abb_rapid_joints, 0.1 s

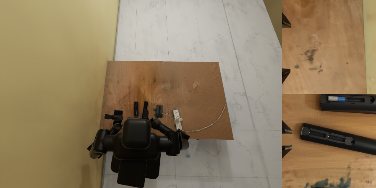R joints 5 -34 54 -114 -86 32 -73, 195 -73 98, 21 1 -98, 5 -100 0, 18. L joints 26 26 -29 -113 85 -33 87, 211 259 95, 2 29 -96, 100 -9 0, 69. Camera 66 -30 1509, 30 1 -95, 2 -100 -1
T_ROB_R: MoveAbsJ [5.3,-33.6,54.4,-114.0,-86.0,31.8,-73.3], vmax, fine, tool0;
T_ROB_R: g_MoveTo 18.3;
T_ROB_L: MoveAbsJ [25.8,26.4,-29.1,-112.8,85.4,-32.9,87.1], vmax, fine, tool0;
T_ROB_L: g_MoveTo 69.1;

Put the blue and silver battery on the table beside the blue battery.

T_ROB_R: MoveAbsJ [0.8,-27.5,54.6,-108.6,-88.1,34.2,-75.3], vmax, fine, tool0;
T_ROB_R: g_MoveTo 19.9;
T_ROB_L: g_MoveTo 69.8;
